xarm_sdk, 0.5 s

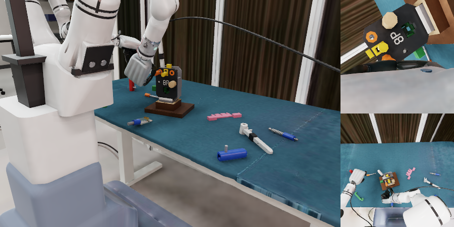R 370 58 165, 91 14 -39, -42 41 -81, 0, tips -6 103 109, -25 105 143, -24 69 86, -40 74 73, -55 78 62. L 461 244 169, 26 -5 -96, 89 -37 26, 23, tips -13 96 118, 3 119 149, 10 72 83, 28 75 80, 45 79 71. Camera -314 -648 377, 70 63 -35, 67 -74 0
right.set_servo_cartesian([369.8, 58.1, 164.5, -116.0, 25.8, -93.1])
right.set_gripper_position(0)
right.move_thumb(-6.2, 102.7, 108.6)
right.move_index(-24.6, 105.0, 142.8)
right.move_middle(-23.9, 68.8, 86.0)
right.move_ring(-39.5, 74.4, 73.4)
right.move_little(-55.3, 77.5, 62.0)
left.set_servo_cartesian([460.7, 244.3, 169.4, 164.9, -2.7, 68.0])
left.set_gripper_position(181)
left.move_thumb(-12.6, 95.9, 118.2)
left.move_index(3.1, 118.5, 149.4)
left.move_middle(10.2, 72.4, 83.2)
left.move_ring(28.4, 75.2, 79.9)
left.move_little(45.0, 79.5, 70.7)

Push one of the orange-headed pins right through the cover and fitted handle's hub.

right.set_servo_cartesian([369.9, 57.7, 164.2, -116.2, 25.7, -93.3])
left.set_servo_cartesian([496.4, 266.5, 111.3, 169.5, 12.2, 83.7])
left.set_gripper_position(268)
left.move_thumb(-12.6, 95.6, 118.7)
left.move_index(3.1, 119.1, 149.6)
